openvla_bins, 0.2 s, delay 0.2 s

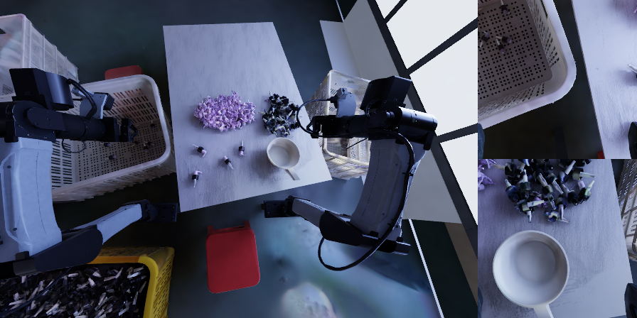R 294 -112 519, -10 -20 97, 99 -5 9, 98. L -392 -91 482, -6 -12 99, 100 2 7, 98. Camera 745, 9 -29 -95

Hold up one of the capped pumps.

124 130 133 124 121 121 195 142 142 142 123 131 126 191
